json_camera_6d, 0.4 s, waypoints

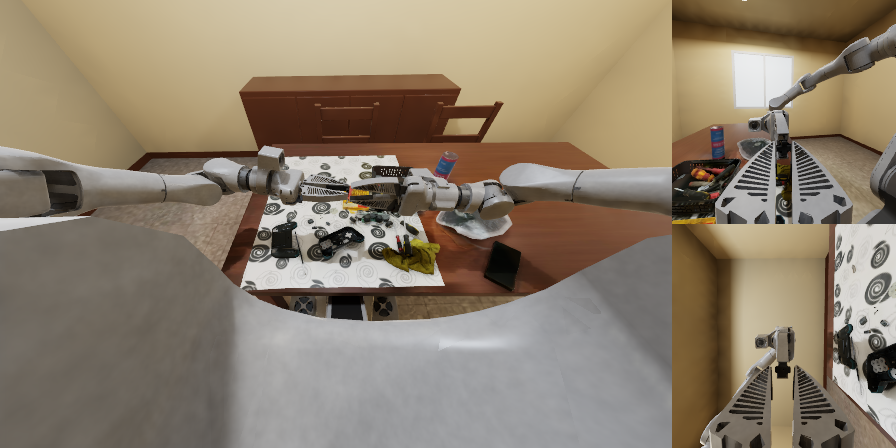R 51 -80 495, -100 -5 2, -1 63 77, 35. L 18 -83 496, 98 15 -11, -18 75 -63, 23. Base. Head 0 51. Camera 560, -1 -64 -77
{"right": {"position": [0.051, -0.080, 0.495], "rotation": [0.054, -0.773, 0.632, -0.012, 0.632, 0.775], "gripper": 0.035}, "left": {"position": [0.018, -0.083, 0.496], "rotation": [0.013, -0.643, -0.766, -0.179, 0.752, -0.635], "gripper": 0.023}, "base": [0.000, 0.000, 0.000], "head": [0.000, 0.883]}

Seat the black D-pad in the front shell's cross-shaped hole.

{"right": {"position": [0.042, -0.080, 0.494], "rotation": [0.053, -0.773, 0.632, -0.012, 0.633, 0.774], "gripper": 0.036}, "left": {"position": [0.018, -0.083, 0.496], "rotation": [0.013, -0.643, -0.766, -0.179, 0.752, -0.634], "gripper": 0.018}, "base": [0.000, 0.000, 0.000], "head": [0.000, 0.881]}
